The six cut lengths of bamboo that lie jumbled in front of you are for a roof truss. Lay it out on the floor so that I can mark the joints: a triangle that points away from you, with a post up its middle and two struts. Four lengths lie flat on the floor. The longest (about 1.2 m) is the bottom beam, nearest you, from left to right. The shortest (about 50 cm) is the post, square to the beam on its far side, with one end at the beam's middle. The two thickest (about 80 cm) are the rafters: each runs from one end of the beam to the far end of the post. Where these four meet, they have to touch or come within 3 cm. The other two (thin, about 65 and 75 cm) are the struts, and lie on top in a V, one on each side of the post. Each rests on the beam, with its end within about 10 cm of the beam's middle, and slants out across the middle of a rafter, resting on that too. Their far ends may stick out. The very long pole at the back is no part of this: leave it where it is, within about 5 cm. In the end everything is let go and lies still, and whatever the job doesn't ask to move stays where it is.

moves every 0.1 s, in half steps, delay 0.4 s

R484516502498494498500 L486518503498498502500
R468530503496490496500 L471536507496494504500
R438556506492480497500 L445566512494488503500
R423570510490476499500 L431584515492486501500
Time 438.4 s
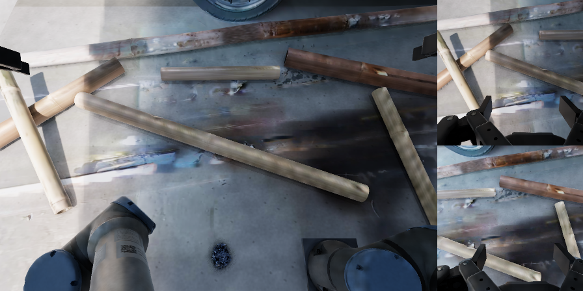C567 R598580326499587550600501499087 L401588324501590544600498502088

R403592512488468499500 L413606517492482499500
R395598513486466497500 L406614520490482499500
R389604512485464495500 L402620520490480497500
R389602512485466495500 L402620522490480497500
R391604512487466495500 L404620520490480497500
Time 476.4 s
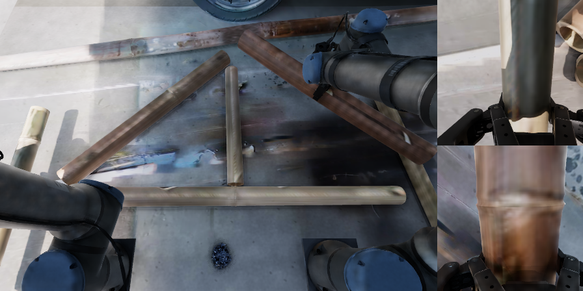C567 R593687377500600500570500572075 L339682280500600500600500500050

R502550496
R502538496
R502524496
R502518496
R502512496
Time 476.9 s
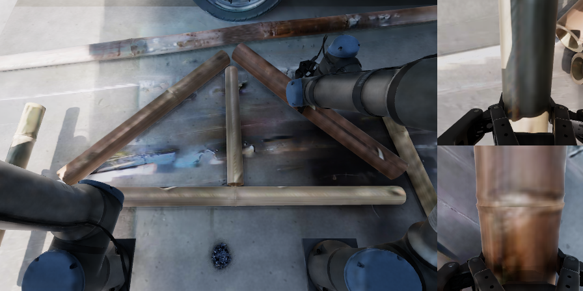C567 R589703375500600500572500570075 L338679280500600500600500500050

R502508496
R502506496
R502506496
R502506496
R502504498
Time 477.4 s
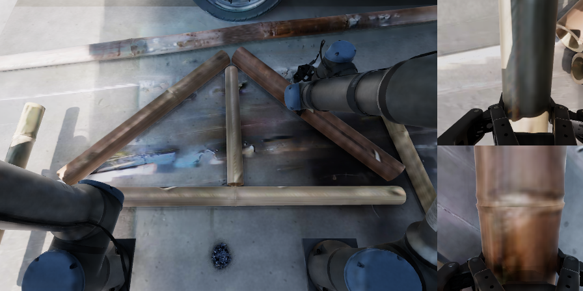C567 R589706375500600500572500570075 L338679280500600500600500500050

hold
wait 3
R500500500500500500514 L513494507500506500490
R500500500500500500513 L525490511500514500490
R500498500500500500513 L551484525500530500490
R500498500500500500509 L570482533500540500490
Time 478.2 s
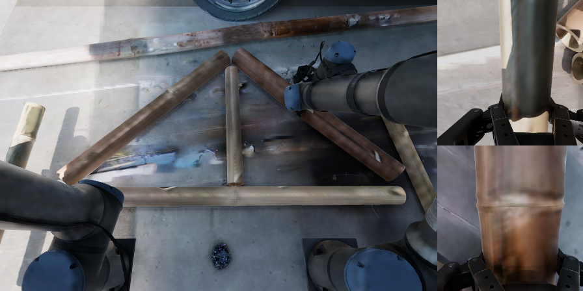C567 R589706375500600500572500570075 L338679280500600500600500500050

R500478500 L593486546500554500490
R500456500 L606494553500562500490
R502420500 L615500556500566500490
R506398497502502500500 L613500557500566500490
R541400472502510500500 L613502557498566500490
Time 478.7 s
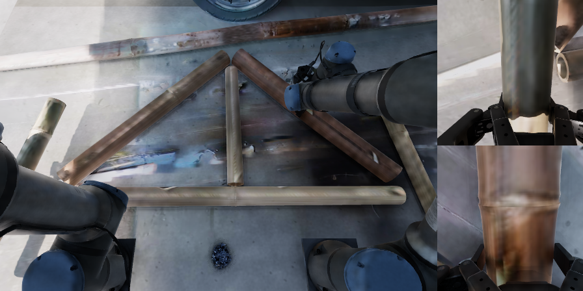C567 R590706375500600499572500570087 L350675286499600500597501476050

R575418448502516500500 L613502557498566500490
R606456422500522500500 L614502554498566500490
R612478420500522500500 L614502554500566498490
R618496415500524500500 L614502554500566498490
R618496417500522500500 L612502555500566500490
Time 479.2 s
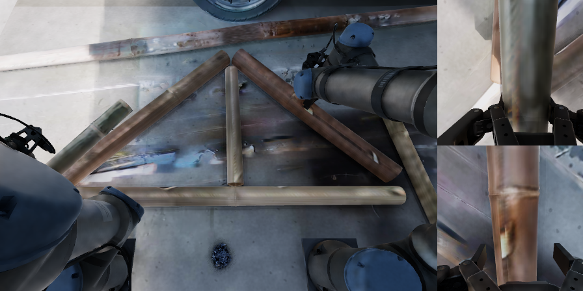C567 R596686370500600500575500566087 L375675299498600500571501429050

R618498415500524500500 L611502557500566500490
R618500413500524500500 L611502557500566500490
R618500413500524500500 L611502557500566500490
R618500415500522500500 L613500557500566502490
R618498415500522500500 L613500557500566502490
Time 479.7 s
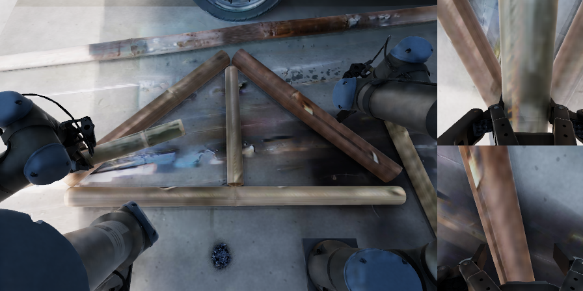C567 R623684351500600500586500551087 L401675312499600500525501403050

R618500415500524500500 L613500557500566500490
R618500415500524500500 L611502557500566500490
R618500415500524500500 L611502557500566500490
R616508415500522500500 L613508557500566500490
R616516417500522500500 L613512557500566500490
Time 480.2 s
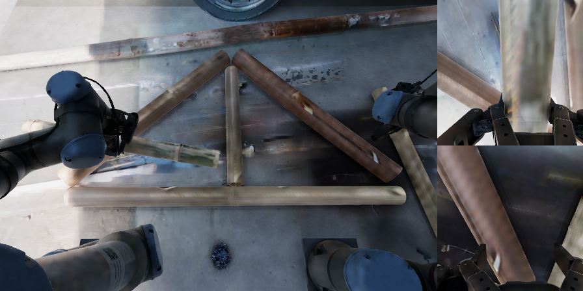C567 R650684331500600500594500534087 L427675325498600501472500404050

R597532431500520500500 L593532546500556500490
R579542445500516500500 L574548536500544500490
R551542465500510500500 L542560520500524500490
R535534474500506500500 L523558512500512500490
R517518490 L506546501
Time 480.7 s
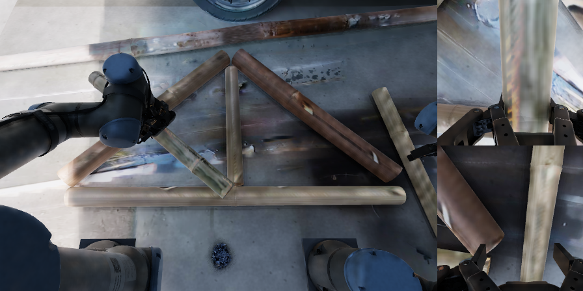C567 R677686312500600500599500517087 L452677338499600502428501431050

R508508497 L502536498
L502522496
L500518496
L500510498
L500506498
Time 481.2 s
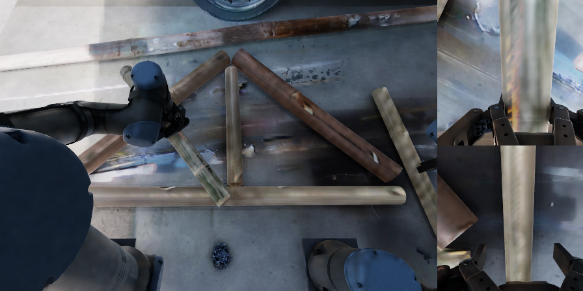C567 R684693306500600500599500512087 L458688341499600502421501439050

hold
hold
hold
L500504498
L500504498
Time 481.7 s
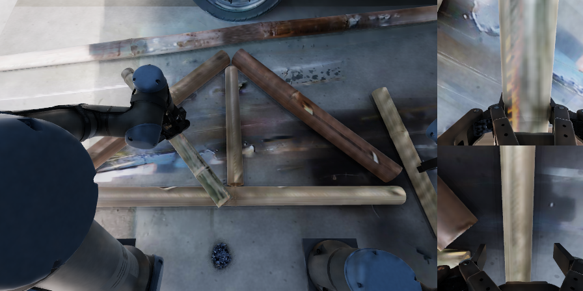C567 R684693306500600500599500512087 L458690341499600502421500439050

L500506500
L500504500
L500506500
hold
L500504500
L500504500
L500506500
L500506500
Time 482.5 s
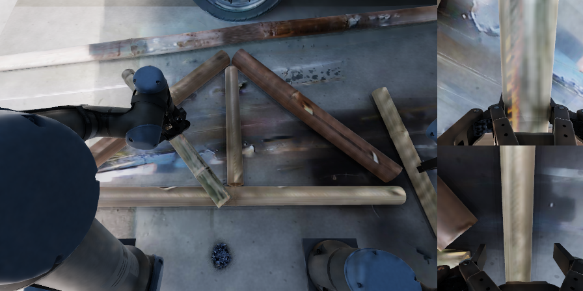C567 R684693307500600500599500512087 L458692341499600502421500439050

L500506500
L500504498
L500504498
L500504500
L500504500
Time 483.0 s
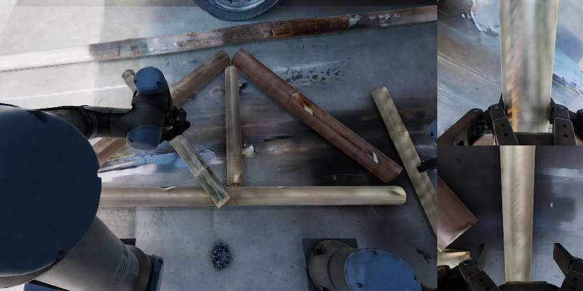C567 R684693307500600500599500512087 L458692341499600502421500439050

L500506500
L500500500
hold
hold
L500504500
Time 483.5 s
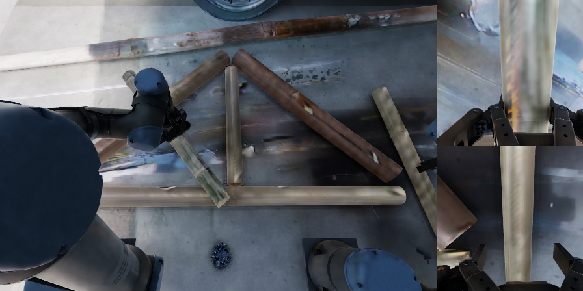C567 R684693307500600500599500512087 L458693341499600502421501439050

R500516500 L500504500500500500538
R502532500 L500502500500500500538
R502554500 L500500502500500500538
R500564498 L500500500498500500530
R500562496 L500476500500500500518
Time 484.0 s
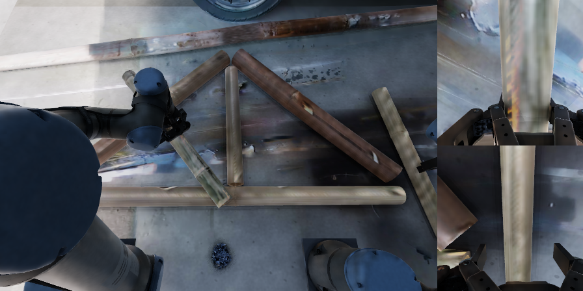C567 R684693307500600500599500512087 L458693341499600502421500439050

R500552496 L500454500500500500506
R500538496 L500412502
R498532496 L500388502
R498520496 L498358502
R498516496 L496348500
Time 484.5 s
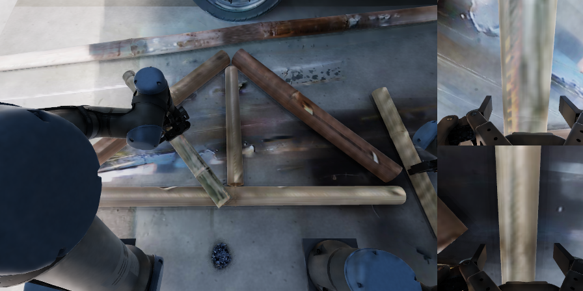C567 R685706307500600500599500512087 L458689340499600502421500439087

R500508496 L492340501
R500504496 L490342499
L483340496
L479342494
L465344490
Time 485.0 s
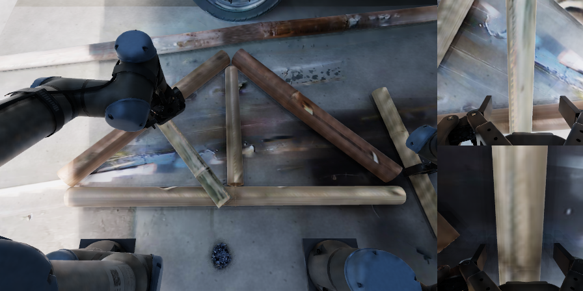C567 R685710307500600500599500512087 L457659340499600502421500439087

L456350486
L421382474
L394410467498500498500
L384456464
L394480467
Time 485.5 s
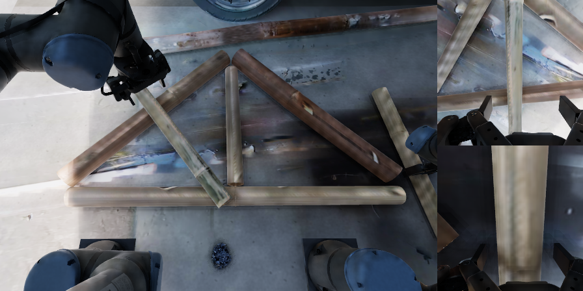C567 R685711307500600500599500512087 L451623339499600502421500439087

L423500474
L442500480
L473500491
L487500495
hold
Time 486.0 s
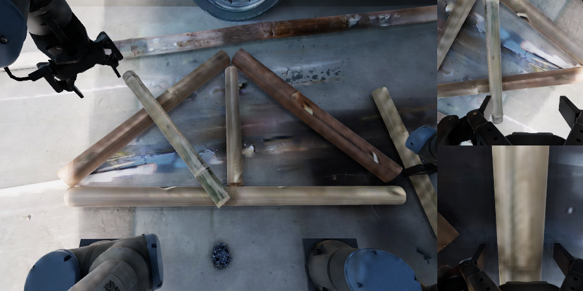C567 R685711307500600500599500512087 L428612331500600501421500439087

hold
R500500500500500500460
R500500500500500500460
R500500500500500500460
R500500500500500500460
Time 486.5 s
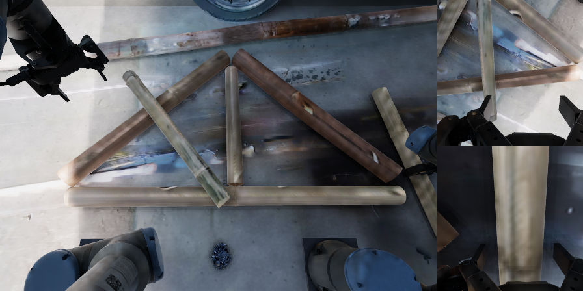C567 R685711307500600500599500512087 L425612330500600501421500439087

R500500500500500500460
R500500500500500500460
R500500500500500500460
R500498500500500500460
R500486500
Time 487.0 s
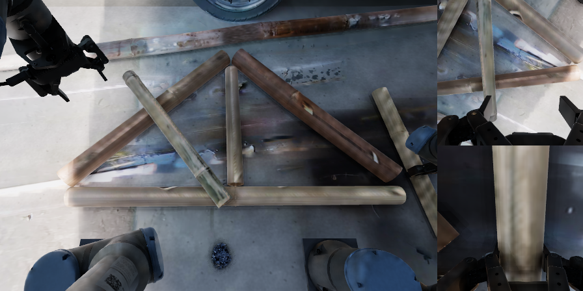C567 R685711307500600500599500512048 L425612330500600501421500439087

R500474502
R500444502
R500424502
R502386504
R502366504
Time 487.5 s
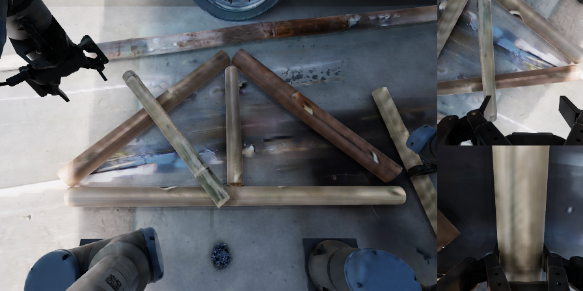C567 R685708306500600499599500512048 L425612330500600501421500439087

R503376506
R502404504
R502454504
R502478504
hold
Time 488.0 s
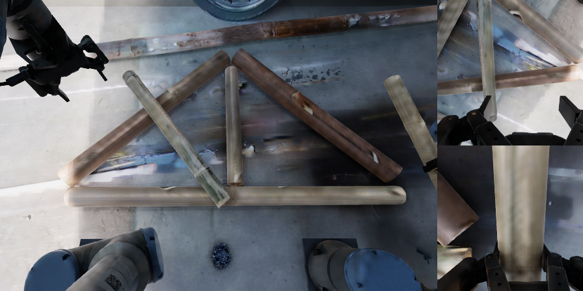C567 R685684306500600499599500512048 L425612330500600501421500439087

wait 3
R490494515502502500490
R477492527502504500490
R451484551502508500490
R434480563500512500490
R406482584500518500490
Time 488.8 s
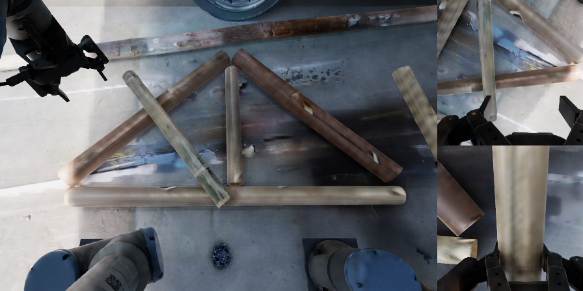C567 R684678307500600500599500511048 L425612330500600501421500439087

R393490596500520500490
R380496601502522500490
R377500595502524500490
R373500588502524500490
R368500582500524500490
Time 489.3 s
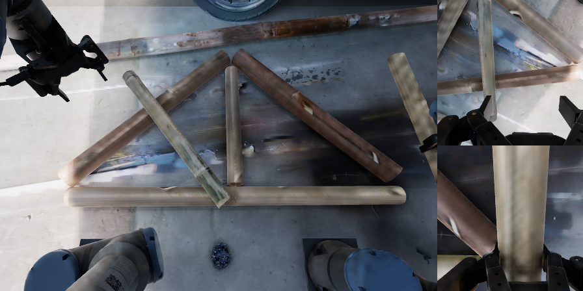C567 R668675323500600500600500500048 L425612330500600501421500439087

R365500575500526500490
R362500569500528500490
R357502559502528500490
R353502552502528500490
R349502536502528500490
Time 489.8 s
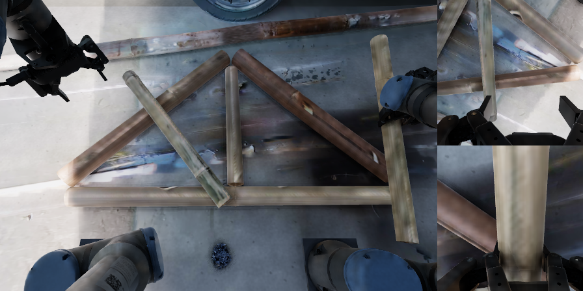C567 R638674343500600501598500481048 L425612330500600501421500439087

R348500526502530500490
R346504510502530500490
R345510500500530500490
R374530489500522500490
R404546488500518498490
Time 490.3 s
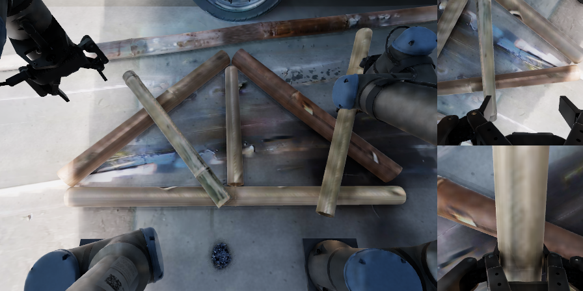C567 R604675354501600502591500459048 L425612330500600501421500439087

R451558489500510498490
R471558493
R494548497
R498538496
R502522498
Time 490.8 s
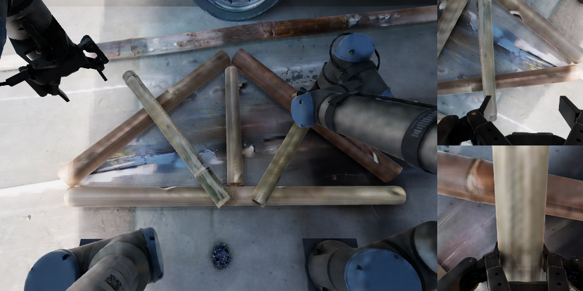C567 R578682354502600503582500443048 L425612330500600501421500439087

R502516498
R500508498
R500506498
hold
hold
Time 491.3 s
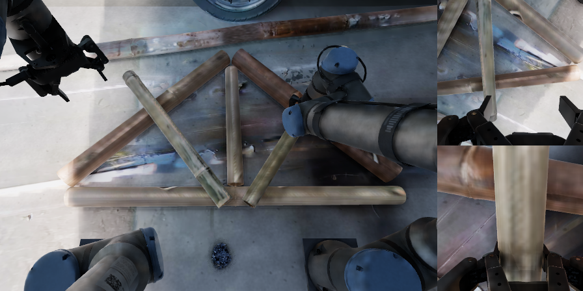C567 R577689353502600503582500443048 L425612330500600501421500439087

hold
R500504498
R500506500
R502506500
R502504500
R500504500
R500504500
R500504500
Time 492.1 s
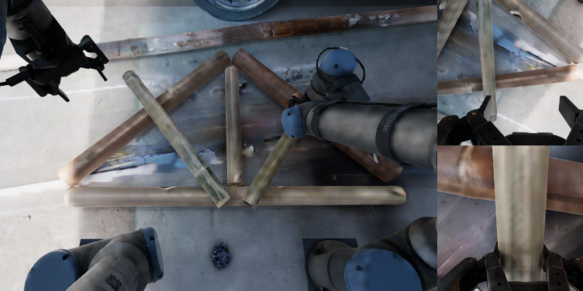C567 R577690353502600502582500443048 L425612330500600501421500439087

R500504500
R500504500
R502504500
R502504500
R500506498
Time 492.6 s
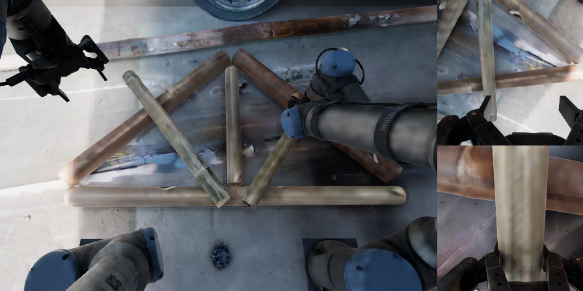C567 R577691353502600502582500443048 L425612330500600501421500439087

R500506498
R500500500
hold
R500498500
R500496500
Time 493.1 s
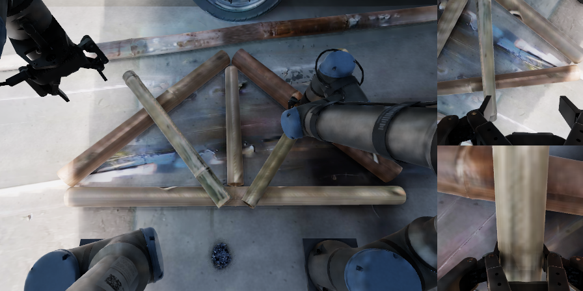C567 R577692353502600503582500443048 L425612330500600501421500439087

hold
hold
hold
hold
R498498502502500502539
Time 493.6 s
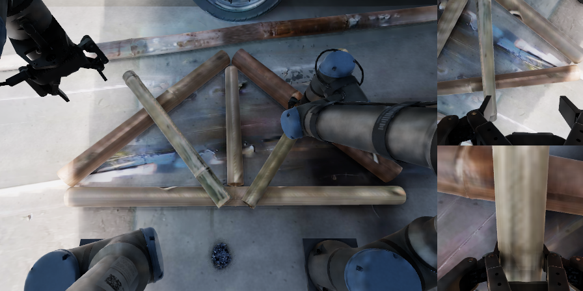C567 R577692353502600502582499443048 L425612330500600501421500439087

R498498502502500502539
R500498502502500500539
R502500498500500500532
R502478498500500500520
R500456498500500500507
R500414500
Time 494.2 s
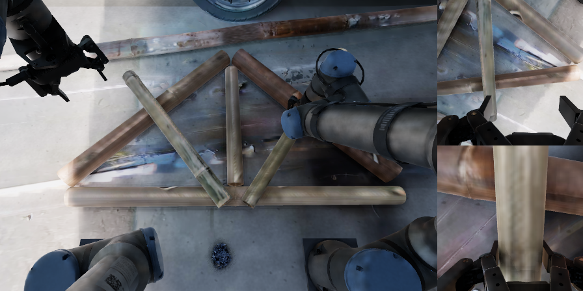C567 R577691354501600503582501443067 L425612330500600501421500439087

R500388502
R502358504
R504348502
R510342503
R516342500
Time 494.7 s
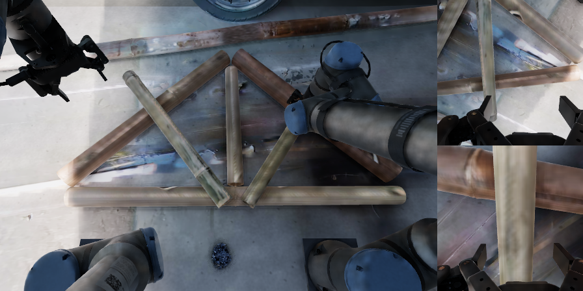C567 R577678353502600503582500443087 L425612330500600501421500439087

R526344501
R534344498
R552352499500500502500
R566358499
R600390497498500502500
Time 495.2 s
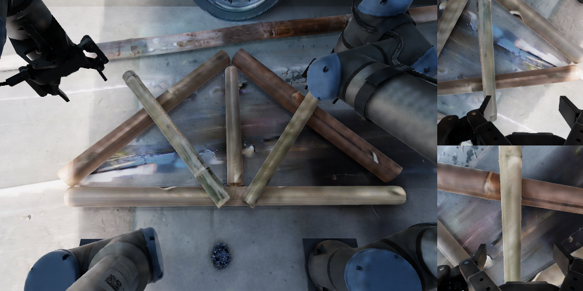C567 R581639353502600503582500443087 L425612330500600501421500439087

R622414497
R648458494
R652482496498500502500
R638500493
R616500496
